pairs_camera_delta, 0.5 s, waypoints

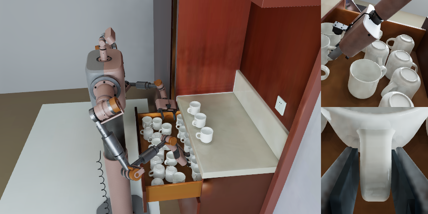R 187 379 1897, 56 63 53, 14 56 -81, 19. L 60 76 1975, 16 73 -66, -95 -6 -29, 78. Camera 1440, 0 -83 -56

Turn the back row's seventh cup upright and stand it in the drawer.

R: position x=-7 y=-10 z=-6 rotation rx=+0.0 ry=+0.0 rz=+0.0 grip=+6 | L: position x=+0 y=+2 z=+2 rotation rx=+0.4 ry=+0.2 rz=-0.1
